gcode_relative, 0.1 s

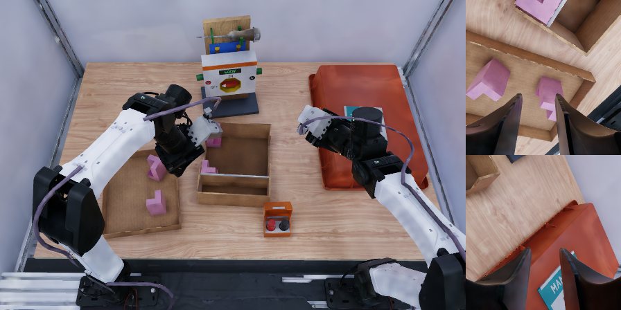R 370 -202 202, 79 45 -41, 60 -47 64, 31. L 282 167 141, 10 -23 -97, -87 -50 3, 35. Camera -164 10 947, 51 2 -86, 1 -100 -1

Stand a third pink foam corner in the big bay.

T1 G91 G1 X0.0 Y0.0 Z0.0 A0.0 B0.0 C0.0 S31.5
T2 G91 G1 X-7.5 Y10.8 Z0.0 A-1.1 B-0.2 C-1.5 S40.2
